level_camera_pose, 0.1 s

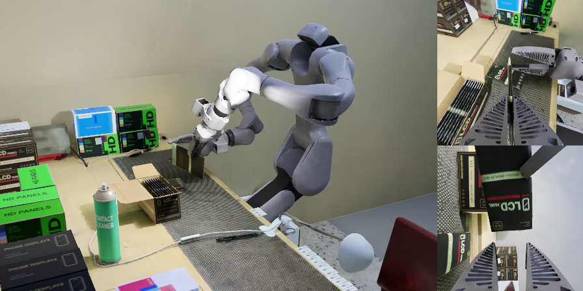R -178 677 1795, -84 1 -53, -2 -100 2, 61. L -95 642 1680, -42 79 44, 72 -1 70, 8. Camera 829, 0 34 94, 100 0 0
R456669699416501447498400502061 L476661670458579544572499570008

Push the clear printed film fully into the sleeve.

R456670699413505451486402514102 L476658668449568552572501570002
